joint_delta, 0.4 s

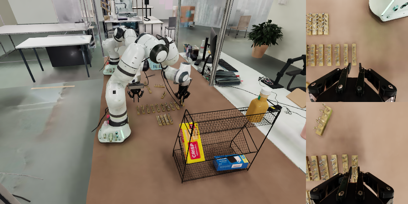R joints -1 30 26 -118 -21 146 -49, 540 -278 47, 1 0 -100, 100 -5 1, 22. L joints -57 53 -29 -79 27 134 1, 145 -235 80, -3 -17 -98, -100 4 3, 34. Camera 41 -1402 865, 17 81 -57, 98 -21 0

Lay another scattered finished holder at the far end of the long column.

R494500507505507482478478 L464570522593517486488499
